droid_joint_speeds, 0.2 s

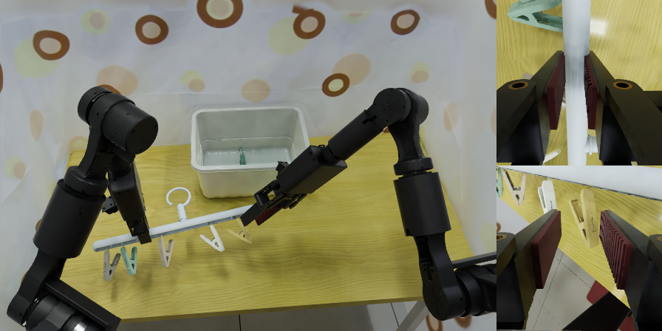R joints -50 98 114 -89 37 113 5, 488 -7 159, -2 62 -78, 35 -73 -59, 32. L joints 22 101 -89 -76 -14 133 -144, 490 224 134, 2 0 -100, 99 17 2, 14. Camera -5 58 914, 64 -7 -76, -11 -99 0

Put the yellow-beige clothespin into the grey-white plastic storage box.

[-0.38, 0.00, 0.13, 0.40, 0.62, -0.43, -0.65, 0.62, 0.00, 0.00, 0.00, 0.00, 0.00, 0.00, 0.00, 1.00]
